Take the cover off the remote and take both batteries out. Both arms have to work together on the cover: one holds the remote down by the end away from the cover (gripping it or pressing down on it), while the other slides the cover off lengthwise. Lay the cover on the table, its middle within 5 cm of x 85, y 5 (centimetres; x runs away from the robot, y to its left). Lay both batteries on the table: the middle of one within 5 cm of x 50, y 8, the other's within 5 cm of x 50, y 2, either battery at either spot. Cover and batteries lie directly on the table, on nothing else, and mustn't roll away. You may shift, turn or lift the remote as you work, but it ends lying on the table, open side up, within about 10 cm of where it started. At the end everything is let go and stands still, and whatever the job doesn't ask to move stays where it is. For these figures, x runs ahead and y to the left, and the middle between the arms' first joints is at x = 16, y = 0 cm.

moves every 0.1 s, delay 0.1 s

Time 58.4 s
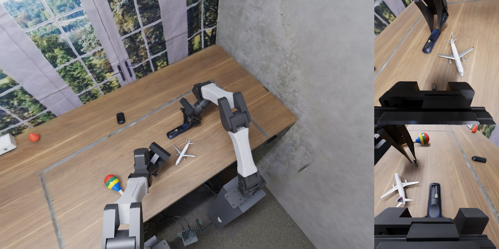C559 R498743393437565458446503584037 L462739343528570566581520445022

L516461540509511500500
L518472540507513500500
L519484539506513500500
L519489537505513500500
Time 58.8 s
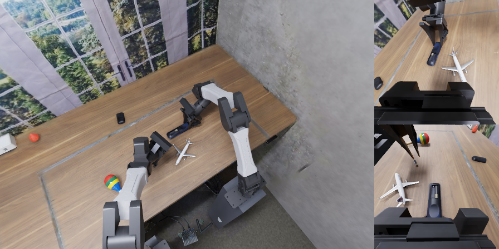C559 R498743393437565458446503584037 L465731352533567566576523439022

L519488537505512500500
L518484540507512500500
L518481541508511500500
L518482540508511500500
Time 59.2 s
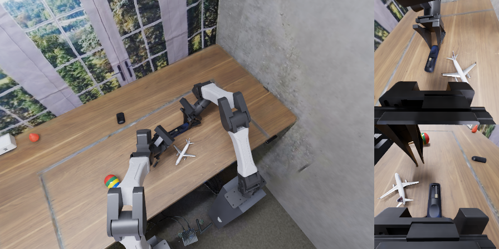C559 R498743393437565458446503584037 L468733360539568562570521432022

L518483538507511500500
L518485536506511499500
L517485535506511499500
L517486533506510499500
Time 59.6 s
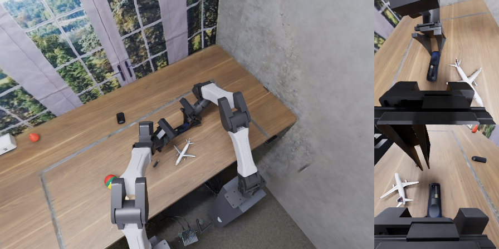C559 R498743393437565458446503584037 L471733369545568559565521427022

L517487532506510500500
L518488531506511500500
L519489531507511500500
L518491530507510500500
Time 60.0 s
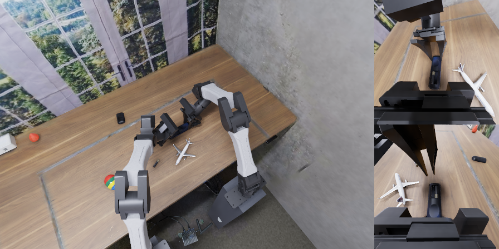C559 R498743393437565458446503584037 L474733375549568555559521422022

L515491524506507499500
L515493521506505499500
L515493520506504499500
L515493522507503500500
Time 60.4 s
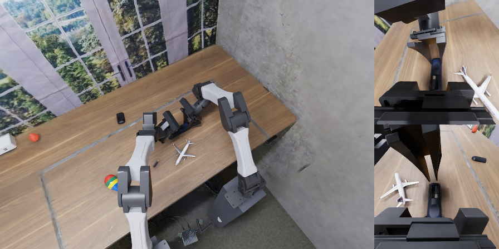C559 R498743393437565458446503584037 L476735379552568552555520419022

L514491521508503500500
L512490520508503500500
L511489521508502500500
L510491522509502500500
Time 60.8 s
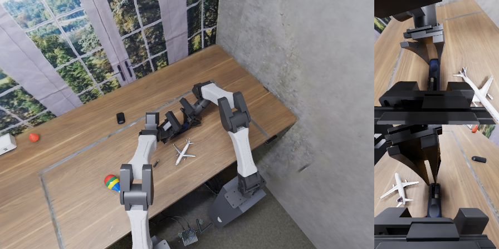C559 R498743393437565458446503584037 L479738379553568550554519418022

L511492522509502500500
L511490522509501500500
L510488523510501500500
L510488523510501500500
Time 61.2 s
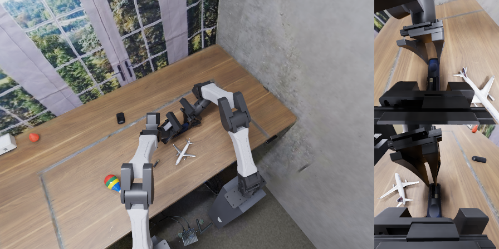C559 R498743393437565458446503584037 L479739379553569550554518418022

L510488523510501500500
L510488523510501500500
L510488523510501500500
L508488521509501500500
L504488516508500500500
L499489512506499500500
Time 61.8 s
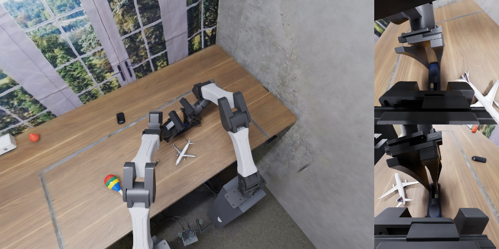C559 R498743393437565458446503584037 L482739383554567551552522417022

L495490508504499500500
L496493505
L497495502
L497498500
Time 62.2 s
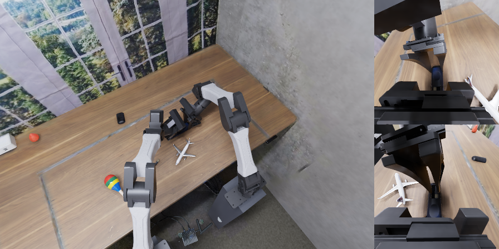C559 R498743393437565458446503584037 L483737385554564554552525418022

L497500499
L497500498
L497500499
L497500499
L498500499
L499500498
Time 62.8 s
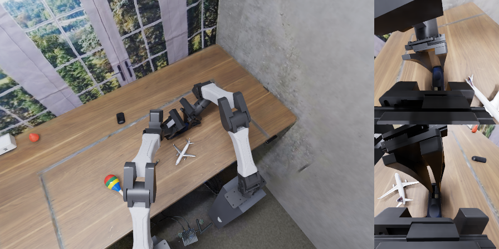C559 R498743393437565458446503584037 L483737385554564554552526418022

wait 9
L500504499
L499509499
L499513499
L499516499
L499518499
L499521500
L499523500
L498525501500501500500
